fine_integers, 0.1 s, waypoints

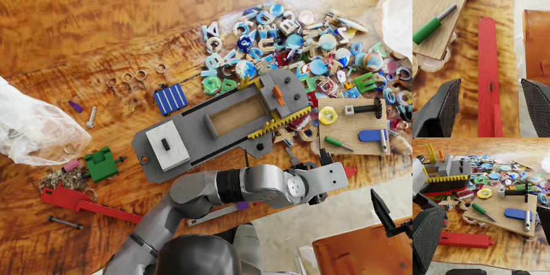R 194 -352 165, 89 37 -25, 37 -93 -3, 82. L 212 -247 61, 21 -63 -75, -95 -30 -2, 54. Camera 117 -2 846, 23 1 -97, 4 -100 0
19360,-35167,16499,-22626,-4102,-17362,8220,21187,-24656,6144,20971,-15484,8151,5361

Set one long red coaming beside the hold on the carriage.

19349,-35092,16493,-22559,-4156,-17412,8220,21316,-24755,5565,20874,-15461,8309,5342
